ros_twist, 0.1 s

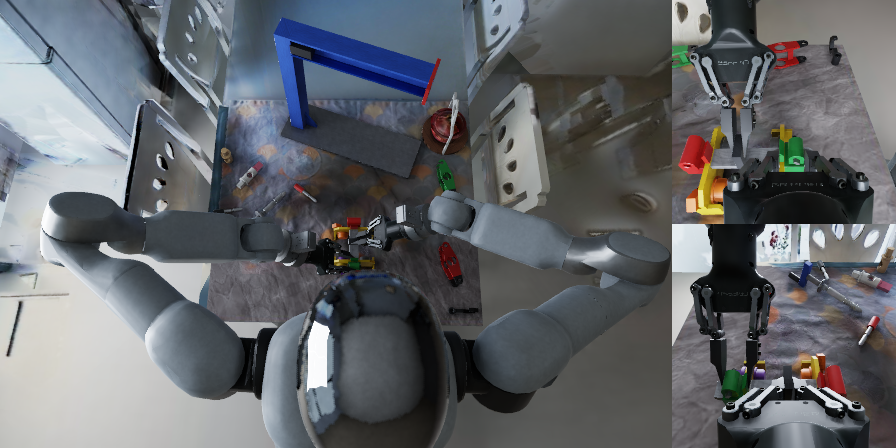R 320 -6 72, -1 71 -70, 100 1 0, 10. L 259 -2 70, 0 -71 -71, -100 0 0, 29. Camera -8 28 1217, 31 1 -95, 2 -100 -1

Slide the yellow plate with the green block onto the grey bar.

right_twist: {linear: {x: 0.000, y: 0.000, z: 0.000}, angular: {x: 0.00, y: 0.00, z: 0.00}}
right_gripper: {position: 0.000}
left_twist: {linear: {x: -0.013, y: 0.000, z: 0.000}, angular: {x: 0.00, y: 0.00, z: 0.00}}
left_gripper: {position: 0.000}
